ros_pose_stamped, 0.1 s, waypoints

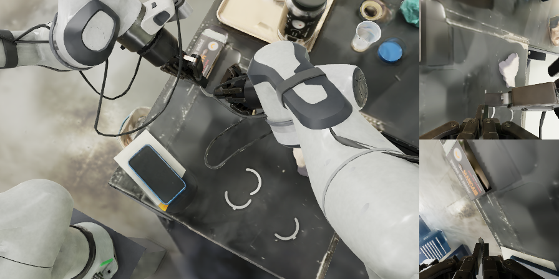R 475 121 159, -8 69 -72, -45 -67 -59, 7. L 472 166 188, 6 -70 -71, 6 -71 70, 3. Camera 159 -15 1009, 23 12 -97, 46 -89 0
right_pose: {position: {x: 0.4750, y: 0.1209, z: 0.1593}, orientation: {x: -0.906, y: 0.203, z: 0.122, w: 0.352}}
right_gripper: {position: 0.0067}
left_pose: {position: {x: 0.4718, y: 0.1659, z: 0.1879}, orientation: {x: 0.924, y: 0.041, z: 0.016, w: 0.379}}
left_gripper: {position: 0.0028}

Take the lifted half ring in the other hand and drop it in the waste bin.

right_pose: {position: {x: 0.4772, y: 0.1205, z: 0.1601}, orientation: {x: -0.906, y: 0.200, z: 0.118, w: 0.353}}
right_gripper: {position: 0.0276}
left_pose: {position: {x: 0.4714, y: 0.1663, z: 0.1874}, orientation: {x: 0.923, y: 0.040, z: 0.017, w: 0.383}}
left_gripper: {position: 0.0003}
